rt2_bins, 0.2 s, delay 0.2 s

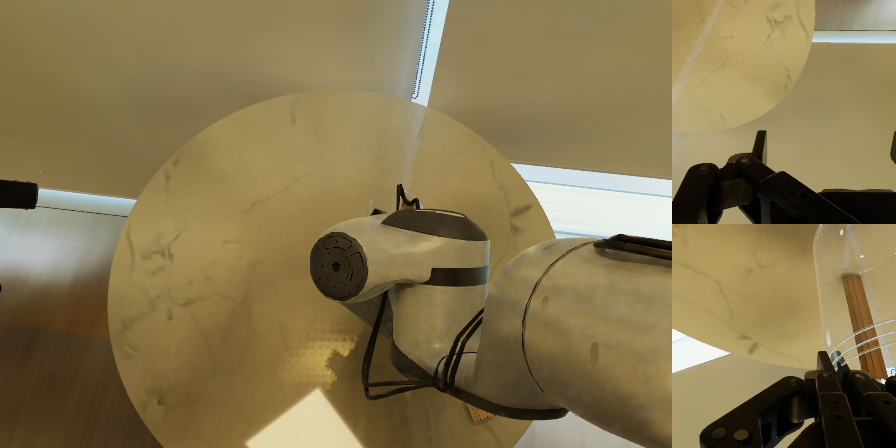R 475 -125 153, 52 -30 -80, 51 86 1, 6. L 349 366 399, 46 0 -89, 0 100 0, 88. Camera 70 -48 969, 45 6 -89, 13 -99 0

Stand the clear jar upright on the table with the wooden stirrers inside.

0 126 129 135 128 128 128 153 128 128 128 128 128 128 0
